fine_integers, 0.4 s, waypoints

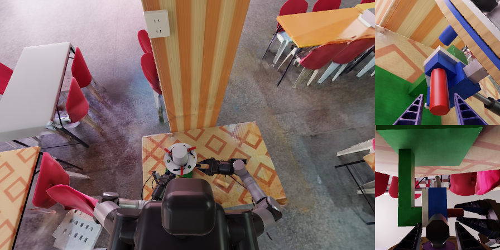R 350 -88 149, 20 85 -49, -97 22 0, 39. L 340 87 151, 92 -36 -16, -17 -73 66, 37. Camera 37 -32 1314, 48 2 -88, 0 -100 -2
34968,-8805,14937,-13639,17083,7976,3859,34036,8719,15143,19483,3547,14426,3700

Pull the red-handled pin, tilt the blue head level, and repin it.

35101,-8743,14810,-13574,17123,7945,1096,34216,8618,15100,19401,3568,14431,1266
